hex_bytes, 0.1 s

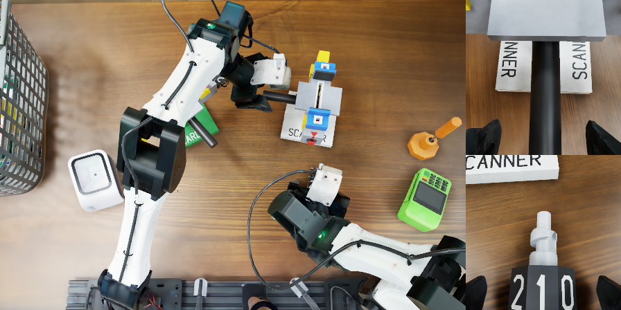R 179 885 200, 20 69 70, 96 0 -27, 83. L 73 810 401, 64 76 -11, -18 1 -98, 61. Camera 906, -1 95 30, 100 1 0

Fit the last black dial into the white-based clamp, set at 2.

8008008008008008009418047FA7FD8138027F9CAD
